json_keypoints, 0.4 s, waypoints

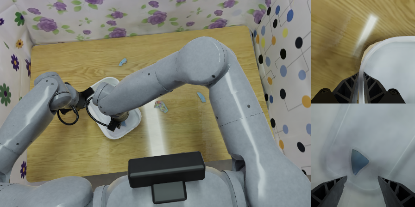R 273 122 57, -1 0 -100, 84 -54 -1, 46. L 340 262 58, 7 -11 -99, 47 -87 13, 5. Camera 70 16 960, 27 -3 -96, -12 -99 0
{"right": {"points": [274.4, 122.4, 177.0, 245.0, 139.6, 57.4, 300.2, 104.4, 56.7]}, "left": {"points": [332.3, 275.2, 176.9, 346.2, 250.7, 59.6, 334.2, 272.8, 56.3]}}

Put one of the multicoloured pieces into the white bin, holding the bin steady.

{"right": {"points": [292.6, 53.6, 228.7, 268.3, 76.9, 108.8, 316.2, 31.4, 108.5]}, "left": {"points": [332.3, 275.4, 177.1, 345.1, 253.2, 59.4, 335.6, 270.6, 56.8]}}
